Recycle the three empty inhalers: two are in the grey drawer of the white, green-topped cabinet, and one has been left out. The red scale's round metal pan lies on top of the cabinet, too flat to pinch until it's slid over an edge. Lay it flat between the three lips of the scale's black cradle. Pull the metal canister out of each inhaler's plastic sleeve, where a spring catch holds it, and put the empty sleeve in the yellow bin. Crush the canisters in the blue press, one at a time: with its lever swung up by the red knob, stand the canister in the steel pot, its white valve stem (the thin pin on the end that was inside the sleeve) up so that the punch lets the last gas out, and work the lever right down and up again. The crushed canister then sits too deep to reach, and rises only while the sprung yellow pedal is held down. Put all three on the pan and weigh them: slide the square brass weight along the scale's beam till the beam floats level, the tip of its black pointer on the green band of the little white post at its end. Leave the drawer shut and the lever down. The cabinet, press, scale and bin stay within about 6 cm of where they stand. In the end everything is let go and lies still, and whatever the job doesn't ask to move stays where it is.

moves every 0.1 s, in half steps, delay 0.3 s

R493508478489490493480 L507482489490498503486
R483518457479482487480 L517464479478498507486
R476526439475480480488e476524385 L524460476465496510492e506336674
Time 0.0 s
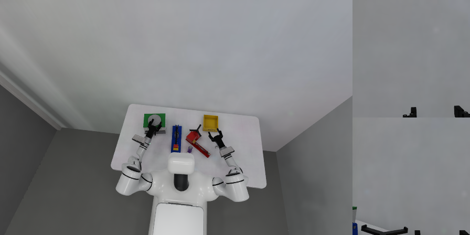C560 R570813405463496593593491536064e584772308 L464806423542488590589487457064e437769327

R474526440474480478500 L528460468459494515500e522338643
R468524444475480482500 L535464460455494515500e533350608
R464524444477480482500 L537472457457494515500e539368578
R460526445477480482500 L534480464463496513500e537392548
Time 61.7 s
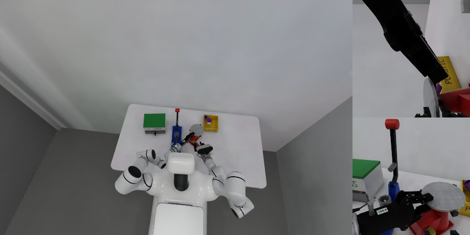C560 R539817381481558579597500523035e584771269 L533819401572510569492600494023e457761339

L485508487
L485506489
L489502489
L489502489
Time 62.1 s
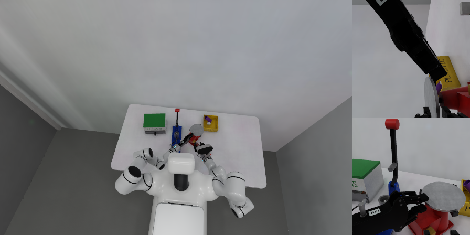C560 R539817381481558579597500523035e584771269 L530819399571509569493600494023e454760340

L491504493
L496506496
L500506496e490504497
L500504496e490504497
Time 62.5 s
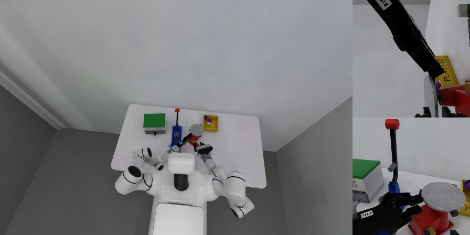C560 R539817381481558579597500523035e584771269 L528818397571509570493600494023e452760340

L498506498
L498506500
L502504498
hold
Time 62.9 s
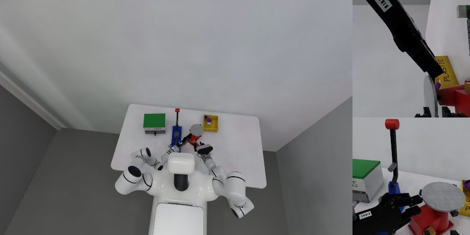C560 R539817381481558579597500523035e584771269 L528819397571510570493600494023e451760340

hold
hold
hold
L490502495486494495476
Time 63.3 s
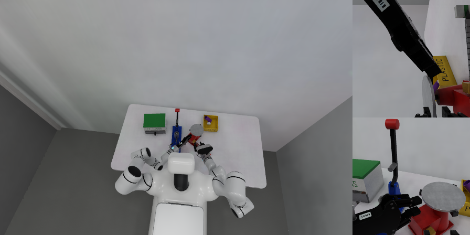C560 R539817381481558579597500523035e584771269 L528819397571510569492599494023e450760340

L481504489471488490476
L475502490467484490488
L473502492467484492500
L473502490467484490500
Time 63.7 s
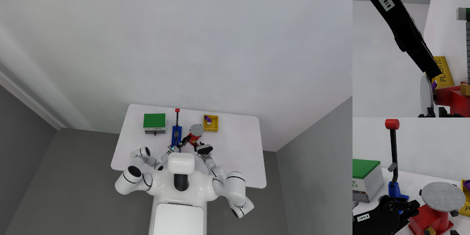C560 R539817381481558579597500523035e584771269 L527820395569515571496598483000e448759342

L473502492467484490500
Re515498509 L473504490465484490500
Re517498511 L473502490467486492500
L473502490467486492500
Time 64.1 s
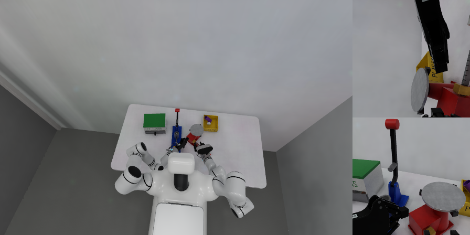C560 R539817381481558579597500523035e584771269 L522821393563527573505592462000e444754346

L473502490467484490500
L475504490467484490500
L475504488467484490500
L475502488467484492500
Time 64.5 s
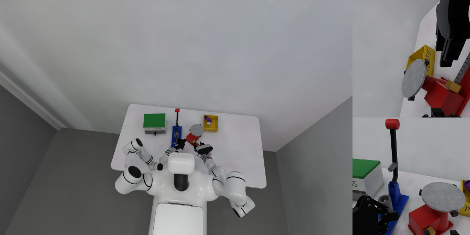C560 R539817381481558579597500524035e586771270 L517822390556542571518577439000e438748350

Re515498509 L473502488467484492500
Re515498511 L475502490467486490500
L473502490467486490500
L473502490467484492500
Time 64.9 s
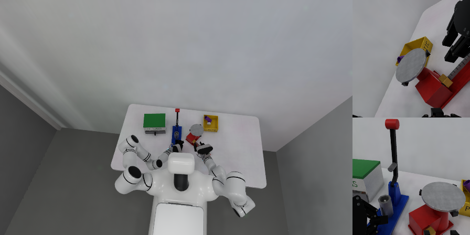C560 R539817381481558579597500523035e586771271 L513823387552554566530561427000e434743352

L475502488467484492500
R473502516500494500500 L479500489471486492500
R448502530500486500500 L480500493476488494500
R438496534500484500500 L482500493480490493500
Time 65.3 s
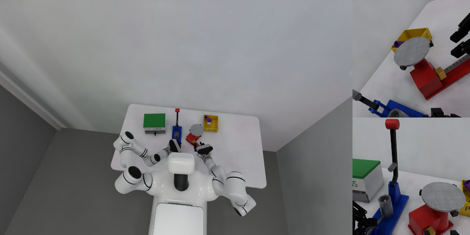C560 R539817381481558579597500523035e587771274 L507824383549567555544536418000e428735354

R440496536500484500500 L483500493480490493500
R436496538500484500500 L481502491478490494500
R440498536500486500500 L483500493478490495500
R438496536500484500500 L484508495480490495500e492476503
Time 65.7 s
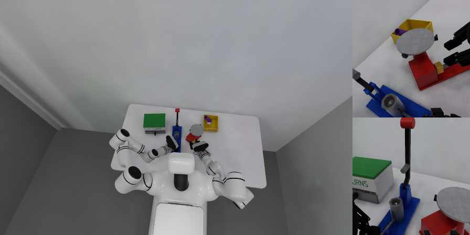C560 R530818386474559576595500532035e587773282 L504824381549573548551521417000e424730354

R436498536498484500500e498492584 L486516497482492493500
R438496536500484500500e495488580 L484524495484492495500
R443500540502484498500 L488534497492494499500
R449506540500488500500 L496538496
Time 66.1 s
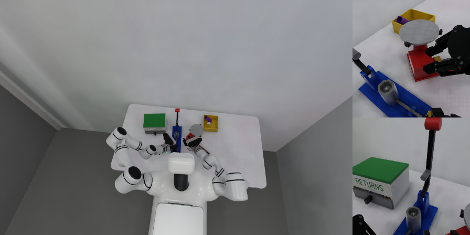C560 R517818393466560572591500542035e586773296 L502826379549578539557505418000e422726354

R452506535500490500500 L501536492
R471502520 L504522494
R483506517 L502520496
R485514521e492490529 L502522496
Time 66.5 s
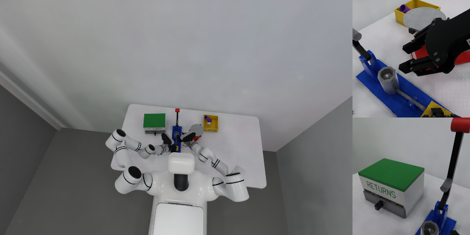C560 R506820400459560569586500551035e583771310 L500833379549579537560501420000e420729353

R487516521e494488530 L500522494
R489510519 L500518496
R495510514 L500516496
R493506511 L500512496
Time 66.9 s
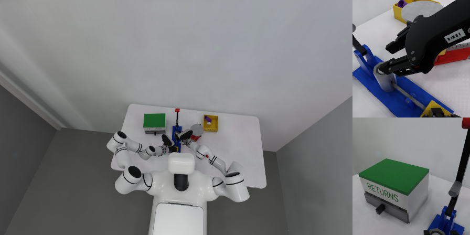C560 R502822404458560568585500552035e581770315 L500837378549579537560501420000e421733351

R493506513 L500508496
R493506513e497490522 L500508498
R493506513e499488522 L500508498
R497504510 L500506498
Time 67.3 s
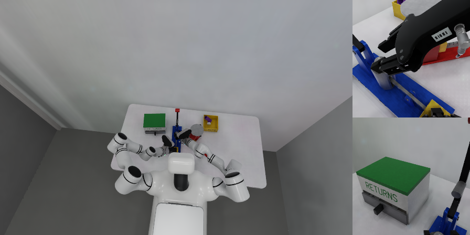C560 R501824407458561568585499553035e579769319 L500839378549579537560501420000e421736351

R500500506 L500504498
R498498502 L500502496
hold
hold
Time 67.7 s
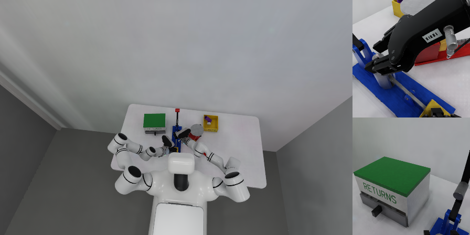C560 R500825408458560568585499552035e578768321 L500840378549579537560501420000e421736350

hold
hold
hold
hold
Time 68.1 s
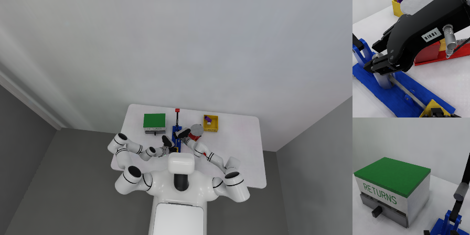C560 R500825408458560568585500552035e578768321 L500840378549579537560501420000e421736350

R502500500500500500473
R502502500500500500473
R502490500500500500484
R500480500500500500491
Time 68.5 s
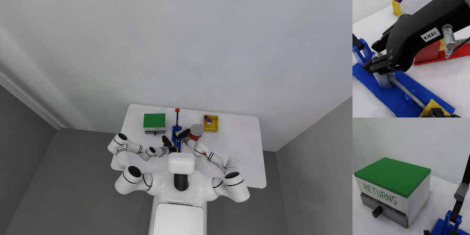C560 R500825408458560568585500553025e578767321 L500840378549579537560500420000e421737350

R502456500500500500491
R502436502500500500491e524474528
R502454502e518478525
R541460511502504500490 L498466500
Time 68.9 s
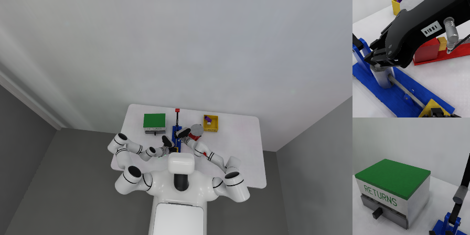C560 R500822408458560568585500552019e580767322 L500840378549579537560500420000e421736350

R579454517500510500490 L498430500
R588454524500512500490 L486424505502494500534
R575466519500508500490 L472438502500486502534
R569468517500508500490e537488485 L468444496500482500525
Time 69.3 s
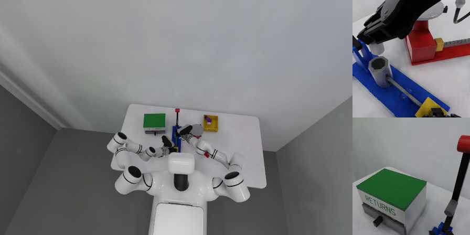C560 R505812409459560569586500551019e585762325 L500836376550579536560499420000e420733351

R545480511e517498487 L482460503502490500507
R543488509500506500490 L474476508502486500500e492482499
R557484512500506500490 L465476510502478500500
R573480519500508500490 L460474507500476502500
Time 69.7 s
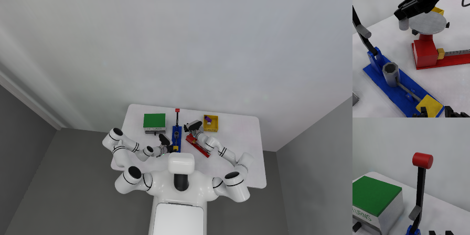C560 R519805413464560571589500545019e595758324 L496825374546580539566498425033e417724352

R545488511 L474482508500484500500
R539514509502504500490e506510478 L470496526502482500500
R543536509502506500490e502522468 L455506545502470500500
R538536505498508500490 L463506539502476502500
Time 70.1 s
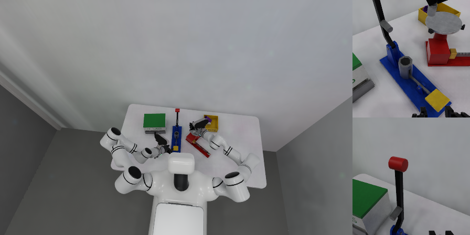C560 R530802415467561572591500541019e600756322 L489821374540581544576498435033e415722351

R512510501 L469510538500480502500
L467518550500474500500
L465518552502476500500
L463516547502476500500
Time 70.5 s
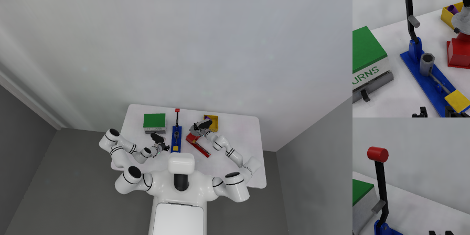C560 R537807417470561574593500538019e601757318 L481823380531581549585499448033e414723350

L455516551500470500500
L467510538500476500500
L467510538502476500500
L457514547500470500500
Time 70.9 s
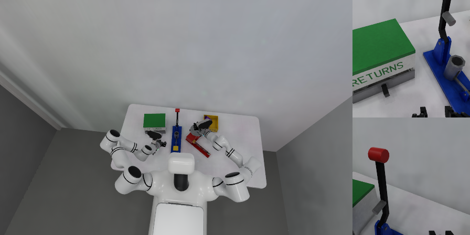C560 R537807417470560574592500538019e601757318 L472827391520582554595499468033e414726350

L465510540500476502500e515500509
L471508540502478502500e519500511
L467512546502476500500
L465512544502478502500
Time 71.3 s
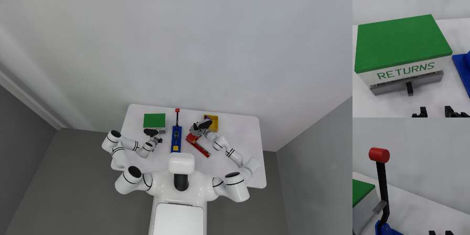C560 R537807417470560574592500538019e601757318 L464830397510582556599499484033e416728350

L486518537502488500500
L500522532
L502522526
L499520520500498500500
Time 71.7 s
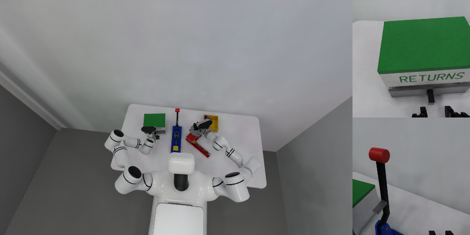C560 R537807417470560574592500538019e601757318 L457834405500582557600501500033e419729352

L501514516
L503510514
L503508514
L503508514
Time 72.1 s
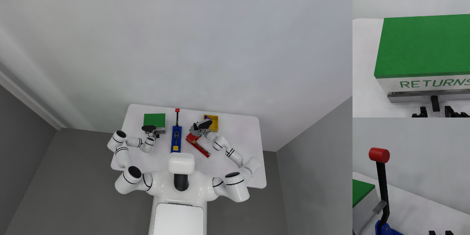C560 R537807417470560574592500538019e601757318 L457839409499582557600500501033e421732352

L503508514
L501510512
L501506508
L502500506
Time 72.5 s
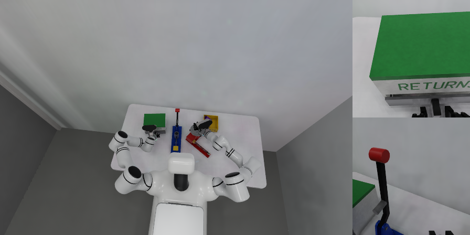C560 R537807417470560574592500538019e601757318 L457841411499582557600500501033e422734352

L502496506
L500496506
L500496506
L500496506
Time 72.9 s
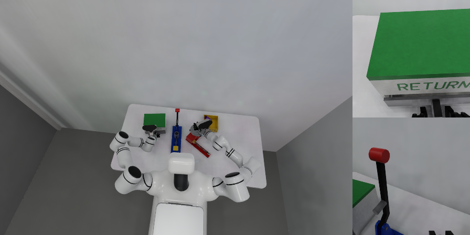C560 R537807417470560574592500538019e601757318 L457842411499582557600500501033e423735352

L500496506
L500496504
L502498504
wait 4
R500510500 L500500500500500500466
R500520502 L500500500500500500466
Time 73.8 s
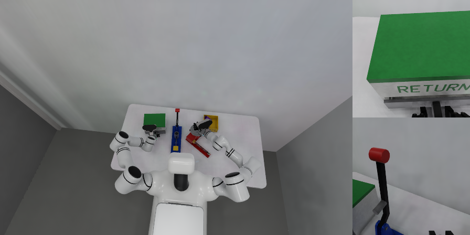C560 R537807417470560574592500538019e601757318 L457842412499582557600500501033e423735352

R500522500 L500500500500500500480
R498514498 L500500500500498500489
R498506498 L500500500500498500489
R500504498 L500500500500500500489
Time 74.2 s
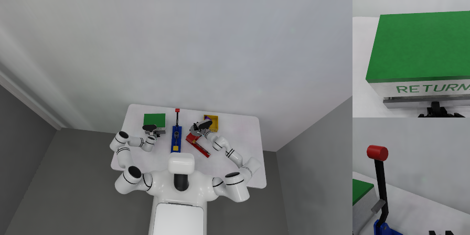C560 R537809417470560574592500538019e601758318 L457842412499582557600500501012e423735352

R500504498500498500514 L500500472494500498490
R498504498500498500514 L500500446488500499490
R502504500498500500510 L501500432484500499490
L501500432484500499490
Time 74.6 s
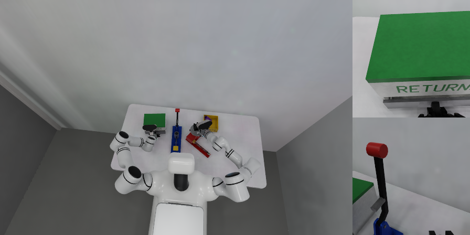C560 R537810417469560574592500538020e601758318 L457842411499582557600500501012e423734352

R503480490 L502500434484500499490
R507458482 L502500434484500499490
R511446479 L501500432484500499490
R513448479e517492489 L501500432482500499490
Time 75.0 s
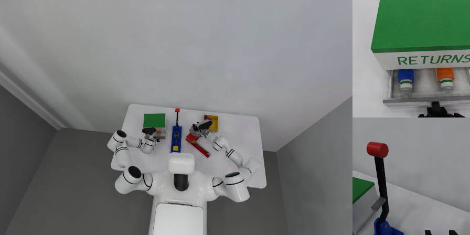C560 R537809417469560573592500539031e601758318 L457842398500588548600500501012e421731352

R509470487e505500490 L501500458490500501490e504484506
R502492496 L501500484
L500500496498500500523
L500502498498500500523
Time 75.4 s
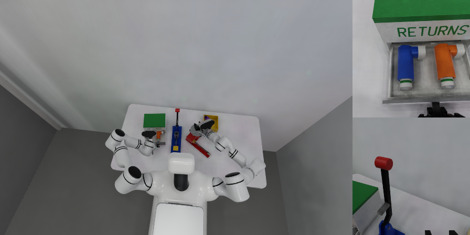C560 R539799413469560574592500539031e605755316 L458842385500592538600500502012e420728353

L500500500500500500517
L496500500
L498502496
L498502496
